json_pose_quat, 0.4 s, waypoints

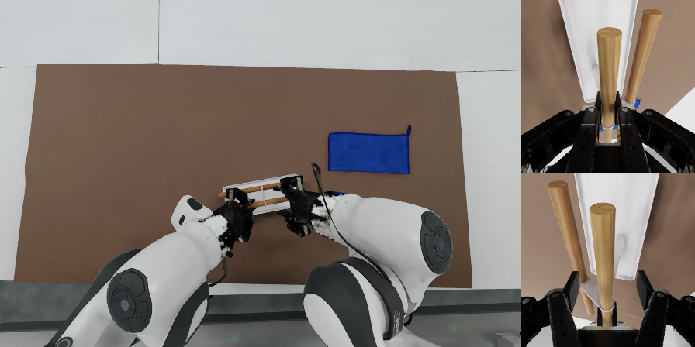R 419 -72 199, 11 46 -88, -96 -17 -21, 63. L 408 2 200, 27 -37 -89, 96 19 21, 16. Camera 444 -19 752, 9 -1 -100, 1 -100 1
{"right": {"position": [0.419, -0.072, 0.199], "rotation": [0.220, -0.757, 0.607, 0.105], "gripper": 0.063}, "left": {"position": [0.408, 0.002, 0.200], "rotation": [0.228, 0.634, 0.737, -0.056], "gripper": 0.016}}

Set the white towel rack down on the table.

{"right": {"position": [0.423, -0.069, 0.200], "rotation": [0.221, -0.761, 0.601, 0.108], "gripper": 0.000}, "left": {"position": [0.407, 0.002, 0.199], "gripper": 0.000}}
